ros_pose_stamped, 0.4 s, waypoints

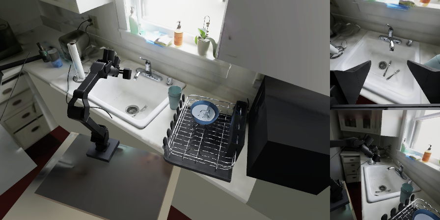R 354 10 274, 76 3 -64, 4 -100 0, 86. Camera -546 -543 1000, 67 20 -71, 29 -96 0
pose: {position: {x: 0.3543, y: 0.0101, z: 0.2742}, orientation: {x: -0.907, y: -0.018, z: -0.422, w: 0.007}}
gripper: {position: 0.0859}

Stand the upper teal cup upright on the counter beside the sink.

pose: {position: {x: 0.3903, y: -0.0492, z: 0.2645}, orientation: {x: -0.908, y: 0.053, z: -0.415, w: -0.038}}
